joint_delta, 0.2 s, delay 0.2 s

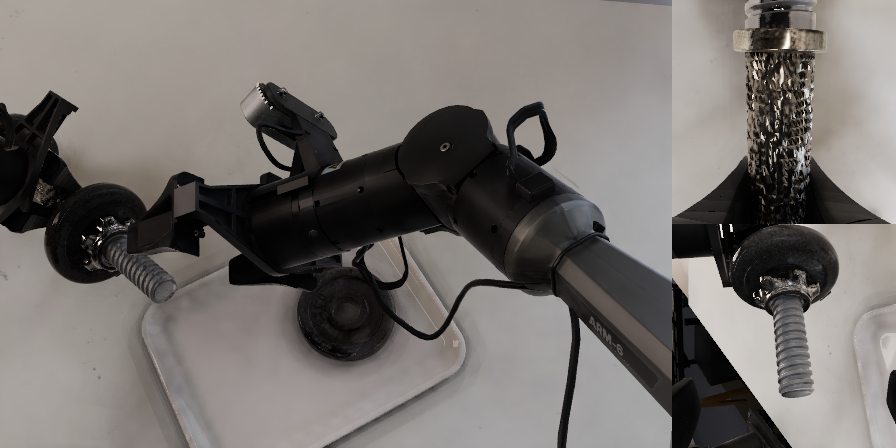R joints 27 119 -89 67 53 -20, 326 115 154, -6 82 -56, 21 -54 -81, 100. L joints 6 111 -72 -33 49 -29, 406 270 64, 21 -37 -91, 80 -46 37, 23. Camera 92 -18 647, 48 5 -88, 11 -99 0

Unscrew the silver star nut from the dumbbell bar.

L502509498483538501477
